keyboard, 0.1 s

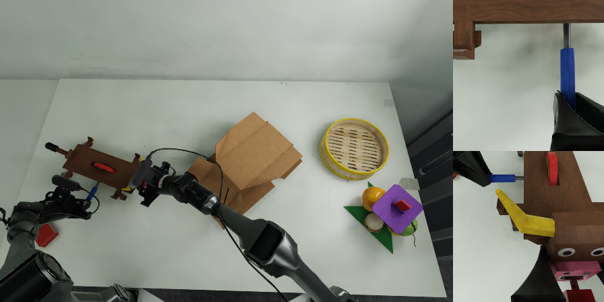R -274 851 292, -69 66 28, 38 0 93, 48. L -470 886 232, 16 91 39, 93 -1 -37, 13. Camera 943, -1 91 43, 100 2 0

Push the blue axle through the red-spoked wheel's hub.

R> x43 L> d1 f1 w1 x13
